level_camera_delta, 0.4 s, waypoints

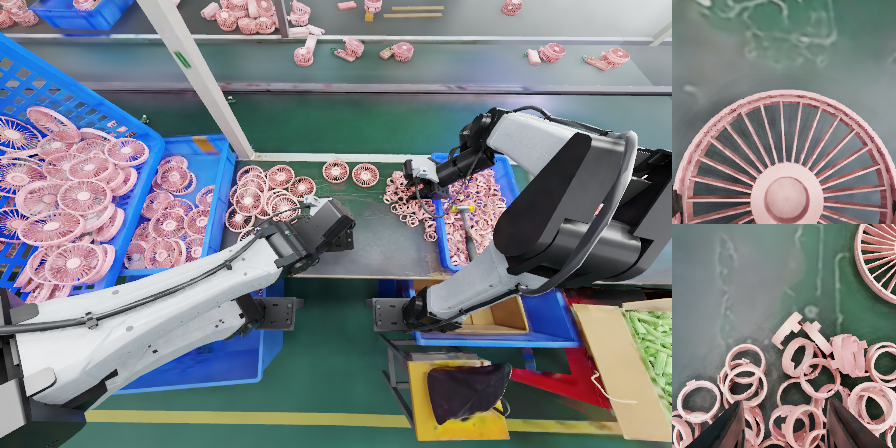R 217 479 279, -53 85 3, -3 -5 100, 38. L -9 501 158, 25 87 42, 96 -27 -2, 88. Camera 554, 0 94 35, 100 0 0

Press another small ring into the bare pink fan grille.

R502520482482501485501 L483513511514492531460
